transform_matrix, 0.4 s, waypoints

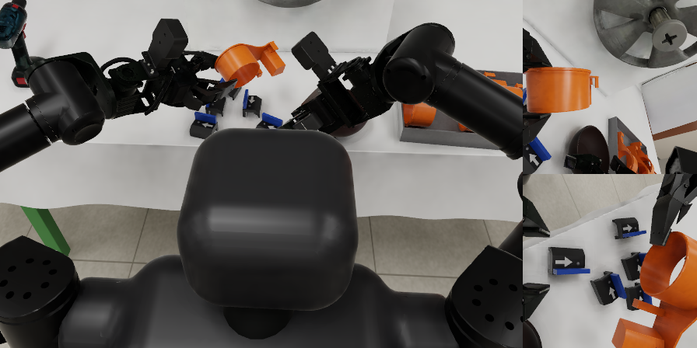R 499 -35 57, 36 61 -70, 86 -51 0, 51. L 551 98 139, 66 -71 -26, -74 -55 -38, 47. Camera -216 -22 685, 68 5 -74, 5 -100 -2
right matrix: 0.356 0.861 0.363 0.499 0.607 -0.508 0.610 -0.035 0.710 0.004 -0.704 0.057; gripper: 0.051
left matrix: -0.125 -0.745 0.655 0.551 -0.443 -0.549 -0.709 0.098 0.888 -0.379 -0.262 0.139; gripper: 0.047

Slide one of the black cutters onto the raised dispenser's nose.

right matrix: 0.356 0.861 0.364 0.518 0.608 -0.509 0.609 -0.008 0.710 0.004 -0.704 0.021; gripper: 0.050
left matrix: -0.127 -0.745 0.655 0.551 -0.441 -0.549 -0.710 0.098 0.888 -0.379 -0.259 0.140; gripper: 0.001
